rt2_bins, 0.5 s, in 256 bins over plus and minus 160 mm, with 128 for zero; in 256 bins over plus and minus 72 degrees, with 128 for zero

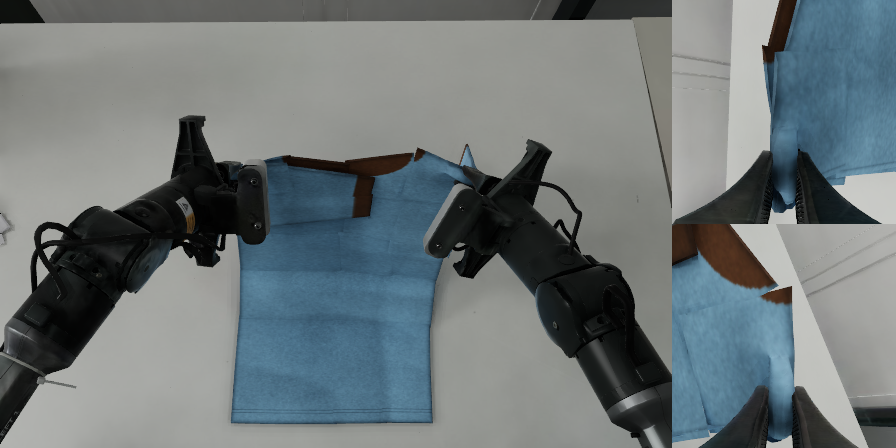R 359 -173 265, 77 27 -57, 63 -39 67, 12. L 368 107 261, 64 -28 -72, -75 -2 -66, 12. Camera 86 -18 891, 33 0 -94, 0 -100 0

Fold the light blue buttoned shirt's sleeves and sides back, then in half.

0 128 128 128 128 128 128 255 128 128 128 128 128 128 255
